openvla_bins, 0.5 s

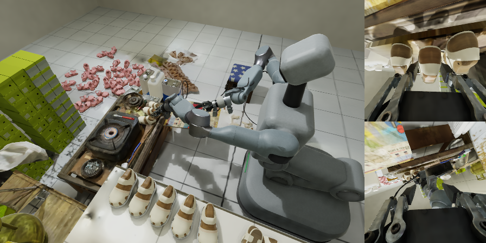R 79 -72 1260, -93 27 25, -8 51 -86, 70. L -216 -63 1404, -64 18 75, -50 65 -57, 49. Camera 1093, 0 -64 -77

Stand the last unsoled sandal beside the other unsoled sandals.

128 128 128 128 128 128 177 128 133 134 128 127 129 162
